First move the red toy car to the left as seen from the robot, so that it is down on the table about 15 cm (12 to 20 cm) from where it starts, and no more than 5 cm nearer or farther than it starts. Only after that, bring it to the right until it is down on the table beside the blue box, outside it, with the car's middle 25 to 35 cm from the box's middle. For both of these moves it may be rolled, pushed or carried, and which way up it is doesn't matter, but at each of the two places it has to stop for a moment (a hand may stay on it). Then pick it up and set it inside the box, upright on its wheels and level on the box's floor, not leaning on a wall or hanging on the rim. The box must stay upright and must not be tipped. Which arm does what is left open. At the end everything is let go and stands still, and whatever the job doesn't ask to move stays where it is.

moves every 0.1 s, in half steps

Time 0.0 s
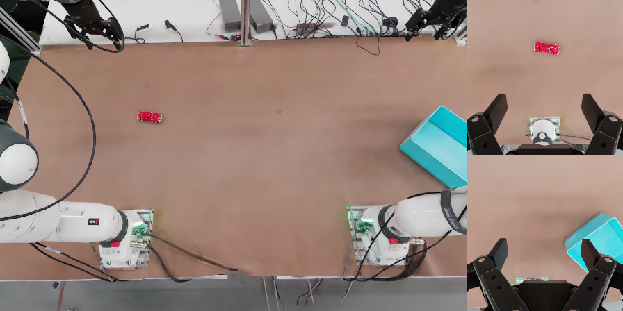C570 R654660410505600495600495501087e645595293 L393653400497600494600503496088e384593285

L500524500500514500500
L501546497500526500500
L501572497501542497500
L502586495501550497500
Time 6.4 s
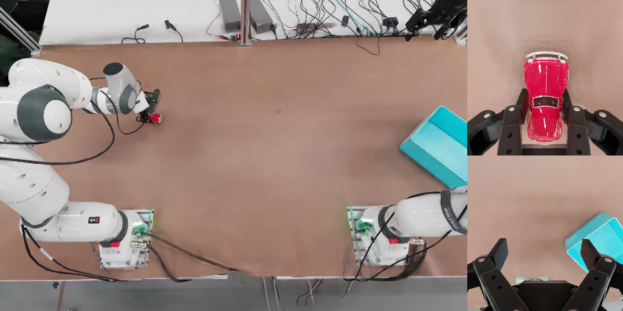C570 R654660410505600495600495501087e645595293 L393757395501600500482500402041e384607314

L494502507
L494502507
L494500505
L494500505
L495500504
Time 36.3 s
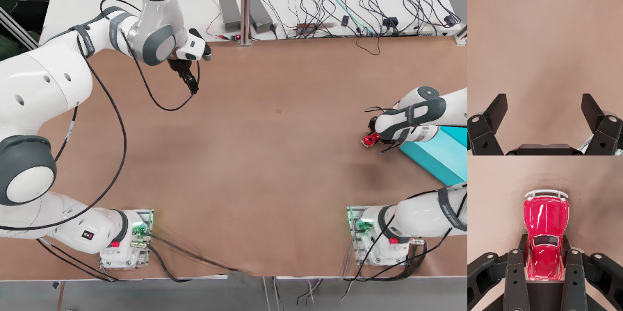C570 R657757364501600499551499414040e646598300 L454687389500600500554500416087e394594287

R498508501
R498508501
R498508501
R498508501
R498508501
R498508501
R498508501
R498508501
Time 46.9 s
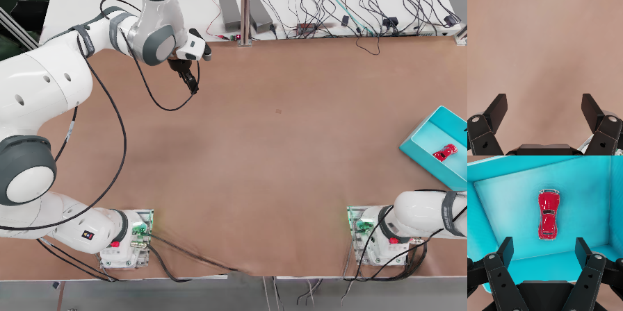C570 R731720346501600500552500414075e658593273 L454687389500600500554500416087e394594287

R493482486
R495484489
R497490493
R497496495
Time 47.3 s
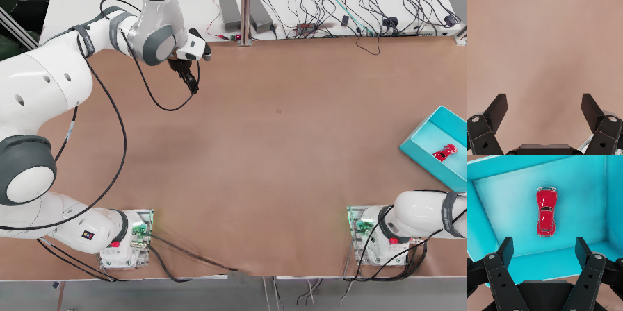C570 R730718345500600500551500414075e657592270 L454687389500600500554500416087e394594287

R496502497
R496504497
R496504497
R496504497
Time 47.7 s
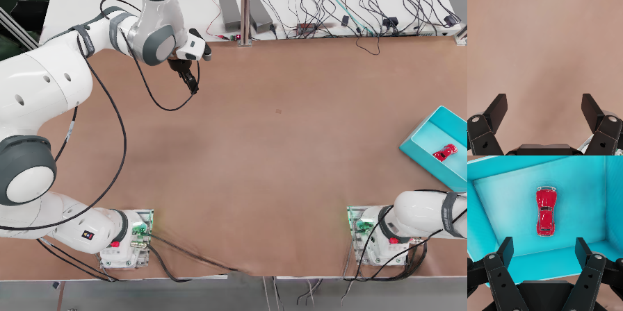C570 R730717345500600500551500414075e657592270 L454687389500600500554500416087e394594287

R496504497
R497504499
R497502499
hold
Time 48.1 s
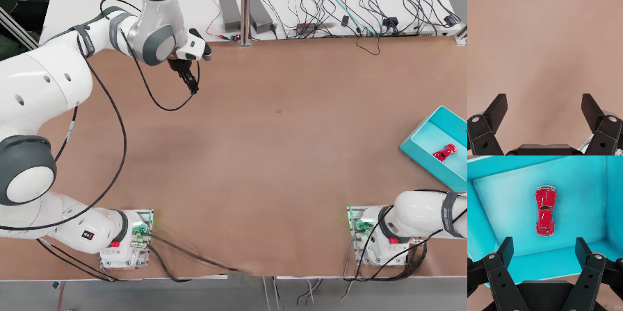C570 R730718344500600500551500414075e657592270 L454687389500600500554500416087e394594287

hold
hold
hold
hold
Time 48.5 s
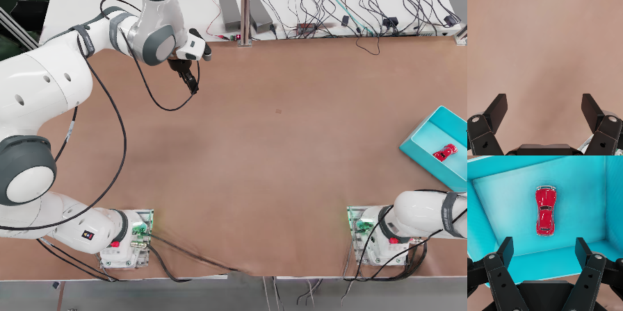C570 R730718344500600500551500414075e657592270 L454687389500600500554500416087e394594287

done
